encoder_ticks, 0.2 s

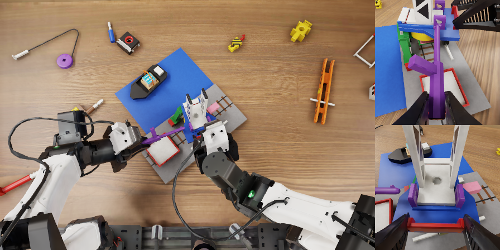R joints 56 79 21 23 30 19, 254 -18 107, 81 32 -50, 36 -93 -1, 54. L joints 9 76 29 -26 57 66, 235 141 106, 29 -81 -51, -93 -37 5, 14. Camera 29 21 890, 31 1 -95, -1 -100 -1
2690,2943,2291,2305,2386,2267,54,2145,2912,2375,1757,2695,2803,14

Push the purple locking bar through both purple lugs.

2690,2943,2291,2305,2386,2267,49,2143,2906,2363,1766,2695,2821,0
